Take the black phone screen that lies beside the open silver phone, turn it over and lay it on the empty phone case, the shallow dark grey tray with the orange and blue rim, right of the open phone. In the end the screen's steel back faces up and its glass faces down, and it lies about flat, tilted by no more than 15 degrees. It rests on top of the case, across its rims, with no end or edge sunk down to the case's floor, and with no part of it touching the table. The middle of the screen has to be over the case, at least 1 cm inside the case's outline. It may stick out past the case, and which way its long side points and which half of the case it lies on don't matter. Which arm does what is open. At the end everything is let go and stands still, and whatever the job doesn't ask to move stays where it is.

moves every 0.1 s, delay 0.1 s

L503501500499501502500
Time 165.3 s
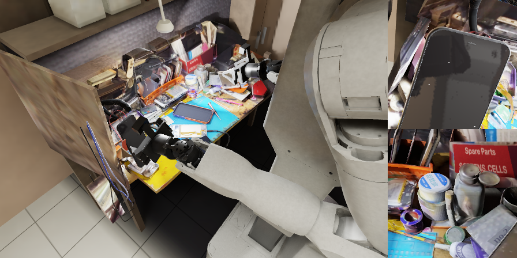C547 R536643474429536560565501576089e654632367 L455640376427535559552472581089e592632296

L505501501498502504500
L511503500495504507493e491495460
L516506499492506509493e489493448
L522508496488509513492e489488441
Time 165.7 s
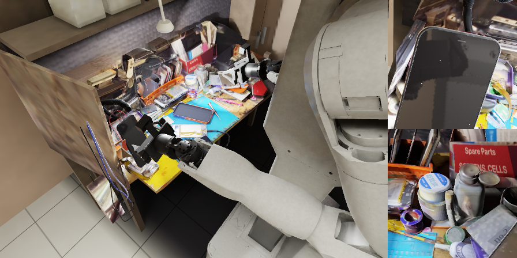C547 R536643474429536560565501576089e654632367 L458641377427532560557479580082e591631288

L525510495487511514500
L526511495487510514494
L525509497488510514500
L526509499488510514494
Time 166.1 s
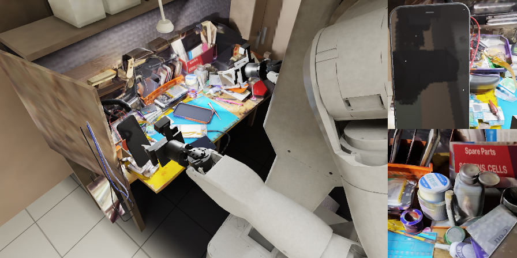C547 R536643474429536560565501576089e654632367 L466644376429530564568503574076e588626271

L526509498488510514500
L525509498488510514493
L524509497488510514500
L525508498489510514494
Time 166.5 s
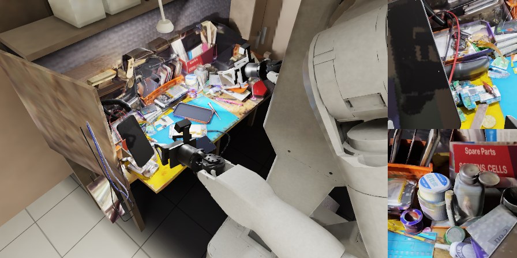C547 R536643474429536560565501576089e654632367 L476647376433527569574532560067e586620258

L525508498489510514500
L526509498488510514494
L526510498488510514500
L526510498489510514493
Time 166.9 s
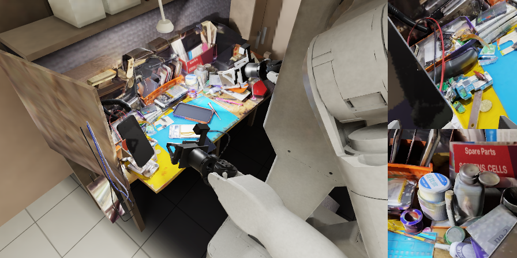C547 R536643474429536560565501576089e654632367 L486649375437525573572555543060e582615248

L525510498489510513500e480486475
L525510498488510513494e477486475
L525509498488510514500
L524509497488510514494
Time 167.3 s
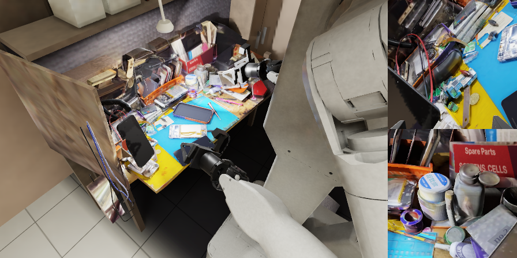C547 R536643474429536560565501576089e654632367 L494652375442525577565571526053e576610240

L525510498488510514500e476488481
L526509499488510514493e472488482
L525509498488510514500
L521508497488510514494
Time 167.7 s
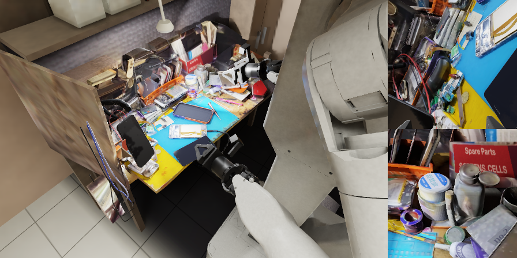C547 R536643474429536560565501576089e654632367 L506656374448528580549587502044e566605233

L522508499489510514500e472491489
L523508500490509512494e469493490
L518506500491508511495
L509503499493506510500
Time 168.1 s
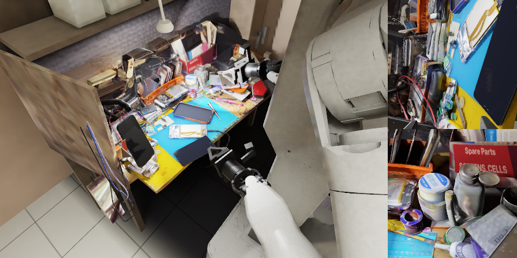C547 R536643474429536560565501576089e654632367 L514659374452531582535593486038e559603229

L506502500496504505500
L508503501497503504500e480498498
L508502501497503504500e477498498
L508501502496505505500
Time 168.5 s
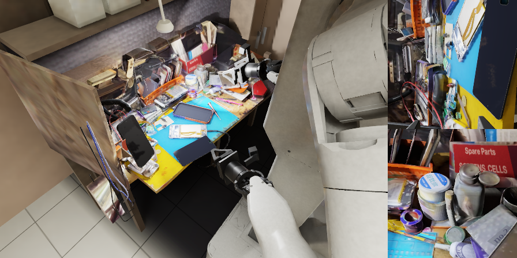C547 R536643474429536560565501576089e654632367 L518660373453533582527594478036e553602228

L502501500496504506500
L504500502498503504500
L507502501498502503500e487500501
L507502501497502503500e485500501
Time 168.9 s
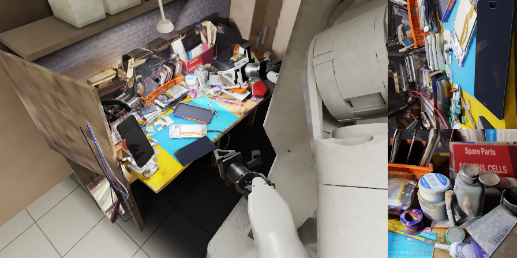C547 R536643474429536560565501576089e654632367 L519661373454533582519594473036e547600227

L504500502498502503500
L497499501
L499499502
L501499502
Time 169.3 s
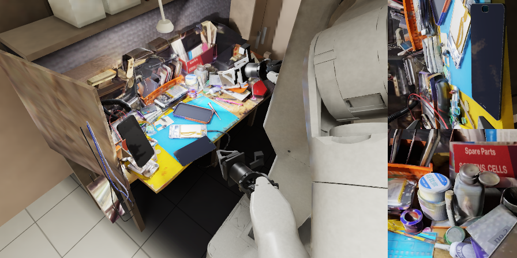C547 R536643474429536560565501576089e654632367 L521662373455534582517594470036e544600228

L501499502
L501499502
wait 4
L500505504502501501500
L500509508504501501500
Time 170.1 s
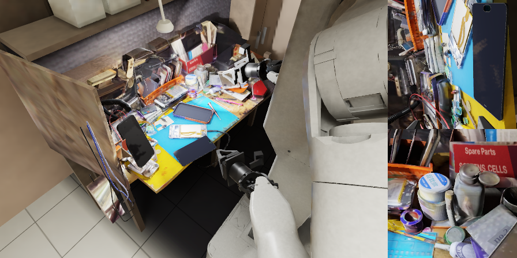C547 R536643474429536560565501576089e654632367 L520662373455533583515594470036e545602229

L500520515508502503500
L502526522511502504500
L501523516507501503500
L499521518507500503500
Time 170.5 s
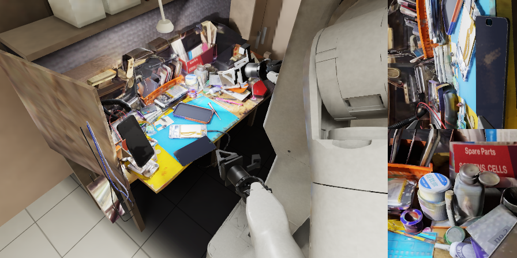C547 R536643474429536560565501576089e654632367 L520671379455523586511597480036e548609235

L501521522511502505500
L500529525511502505500
L497531527510501504500
L499525528511502505500
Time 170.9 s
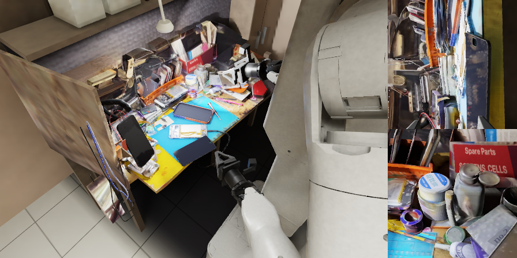C547 R536643474429536560565501576089e654632367 L520679385457508590503600493036e552617244

L499520524509501504500
L496513523506500503500
L496510520504501501500
L498508518503501501500
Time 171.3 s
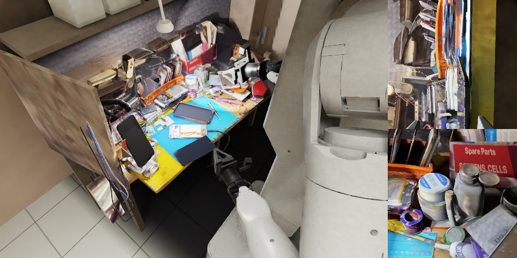C547 R536643474429536560565501576089e654632367 L520685395458495591498600504036e554626256

L496505512
L496502510
L497500509
L497501509
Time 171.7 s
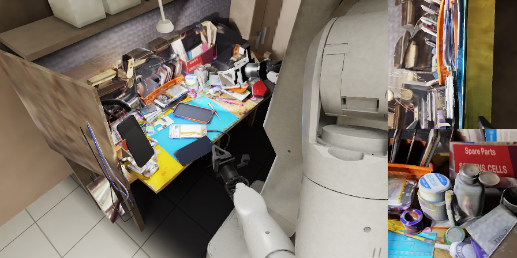C547 R536643474429536560565501576089e654632367 L518686400459493591497600507036e554629261

L497501508501500500500
L499501507
L499500507
L499500507
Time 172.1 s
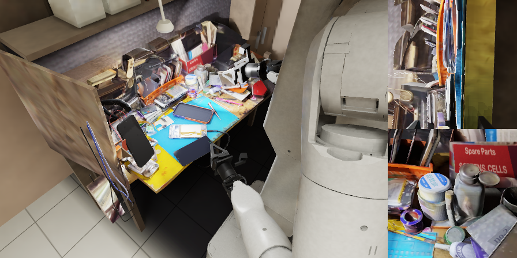C547 R536643474429536560565501576089e654632367 L516686402458492591497600507036e553630263

L499500505
L500501503
L501502500
L502502500
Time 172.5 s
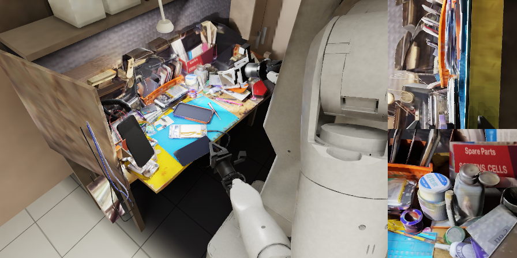C547 R536643474429536560565501576089e654632367 L516686404459492591497600508036e553631264

L501501500
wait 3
L501501500500500500464
L501501500500500500464
L501501500500500500478
L500499500
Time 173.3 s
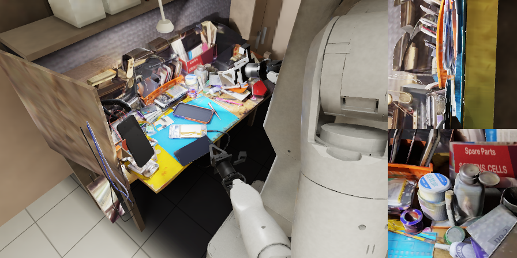C547 R536643474429536560565501576089e654632367 L516686404459492591497600507003e553631264

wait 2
L499497499
L499493500
L499486500502501497497
L499477502504502495497
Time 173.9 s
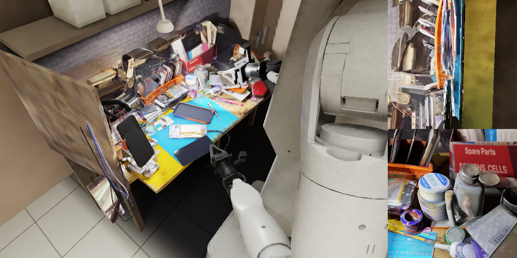C547 R536643474429536560565501576089e654632367 L517685405459493591499600507004e553631264

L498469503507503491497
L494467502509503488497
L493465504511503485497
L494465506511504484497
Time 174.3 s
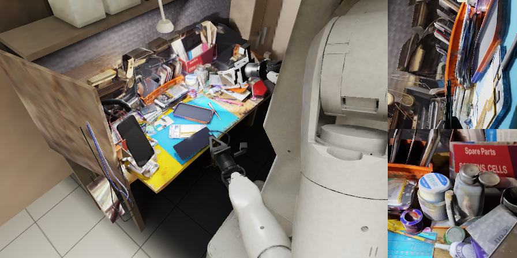C547 R536643474429536560565501576089e654632367 L516675406461489592513598517004e552629262

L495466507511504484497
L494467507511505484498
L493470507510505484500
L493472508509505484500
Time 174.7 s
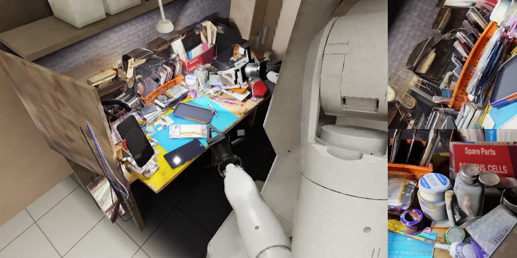C547 R536643474429536560565501576089e654632367 L513660410464483592539587531000e551629261

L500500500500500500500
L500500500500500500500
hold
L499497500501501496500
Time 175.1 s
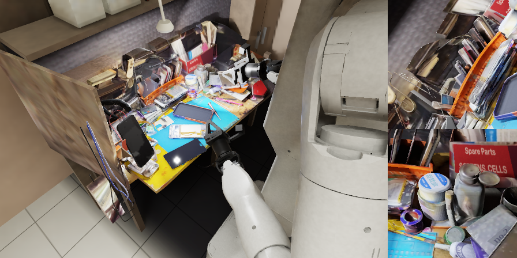C547 R536643474429536560565501576089e654632367 L512659410464484592545583532000e551629260

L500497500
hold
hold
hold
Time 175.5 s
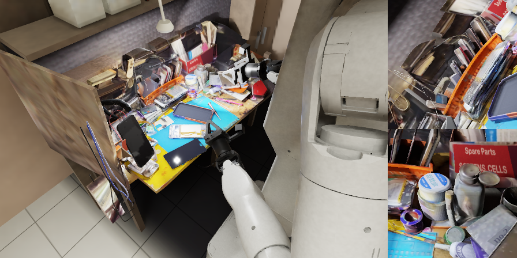C547 R536643474429536560565501576089e654632367 L512658411465483592545583533000e551629260

L497501499498499501514
L496503498496499501508
L492506496491498502511
L489509494487497503500
L486510492484496505509
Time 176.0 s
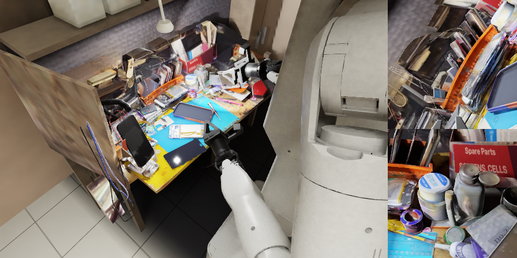C547 R536643474429536560565501576089e654632367 L510659410463490592543586527009e550628259

L485511491482496505508
L484511491481496505511
L483511491481496505508
L483511491481496505511
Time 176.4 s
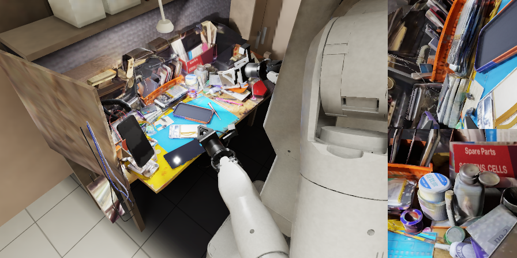C547 R536643474429536560565501576089e654632367 L504665406457514589536593502023e546626256

L482510492481495505507
L481508493481495505510
L480507494482496506507
L482509494485497505505
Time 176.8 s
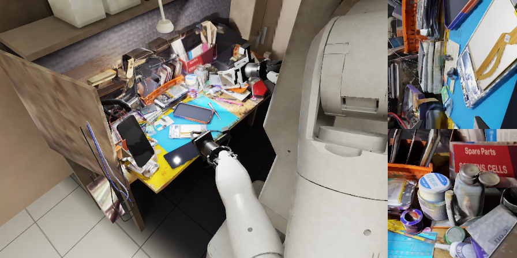C547 R536643474429536560565501576089e654632367 L497671402450536579531593478034e542625255

L482510494488497504500
L486508496492498503500
L490507498495499502500
L491507497497500501500
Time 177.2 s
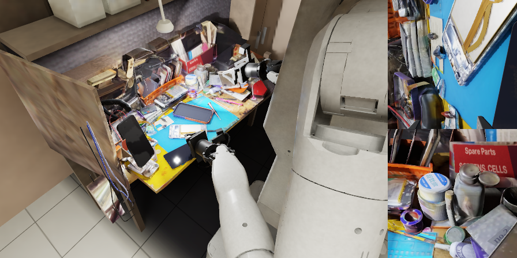C547 R536643474429536560565501576089e654632367 L492673401447542573528590468035e537625256

L492508497497500500500
L493508496
L494506498498499501500
L494506498
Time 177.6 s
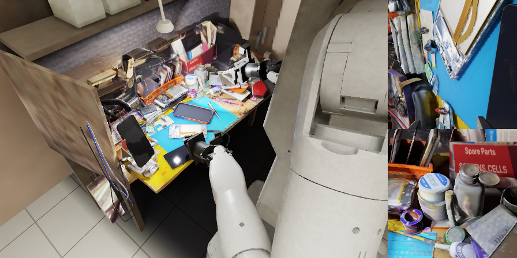C547 R536643474429536560565501576089e654632367 L490676399447545572528589465035e536625256

L494506498
L494506498
L496504499
L498501500
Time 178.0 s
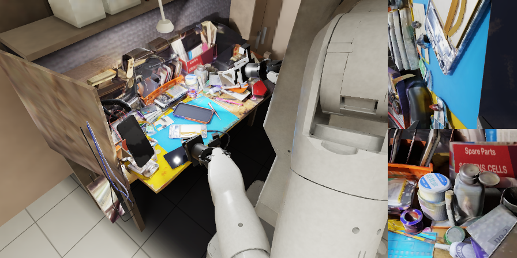C547 R536643474429536560565501576089e654632367 L488678398446545571527589464035e536625256

hold
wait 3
L499507501
L499515501
L499518499
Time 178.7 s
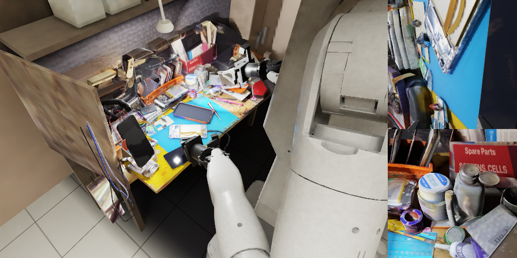C547 R536643474429536560565501576089e654632367 L487680398445545571526589464035e536625257

L500515499
L501508501
L501506501
L502506496500505499500
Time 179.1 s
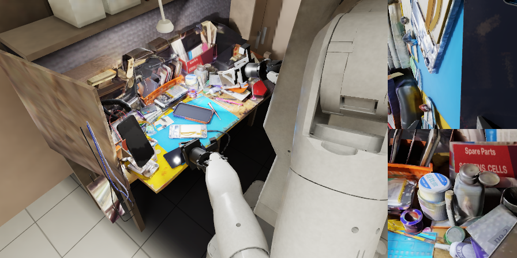C547 R536643474429536560565501576089e654632367 L486682398445544571525590465035e536626257

L503505493499510499500
L503505489499515499500
L499505484498516500500
L499505483498517500500
